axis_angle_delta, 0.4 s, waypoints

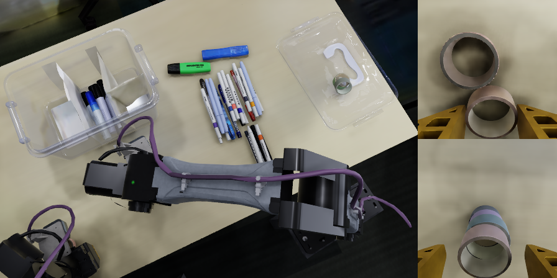R 261 79 66, 14 -1 -99, 0 -100 1, 61. L 207 308 17, 13 0 -99, 1 -100 0, 37. Camera 129 27 830, 21 -12 -97, -50 -86 0

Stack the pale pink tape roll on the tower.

right position: -0.1 -0.3 2.7; rotation: -0.97 0.24 -0.01 0.8; gripper: 6.1
left position: -1.2 -0.4 2.4; rotation: -0.39 0.82 0.43 3.1; gripper: 0.0
